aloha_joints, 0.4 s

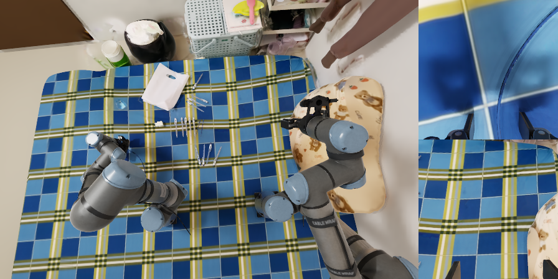R joints -71 -54 -111 -79 81 16, 373 -362 411, 46 0 -89, 1 -100 0, 88. L joints -42 -103 -127 -39 90 150, 400 546 4, 0 0 -100, -97 22 0, 52. Camera 153 -23 1144, 23 2 -97, -8 -100 -4
[-0.736, -1.799, -2.220, -0.689, 1.570, 2.625, 0.60, -1.236, -0.942, -1.932, -1.383, 1.421, 0.277, 1.00]

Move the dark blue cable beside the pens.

[-0.735, -1.791, -2.217, -0.705, 1.570, 2.626, 0.59, -1.236, -0.942, -1.932, -1.383, 1.421, 0.277, 1.00]
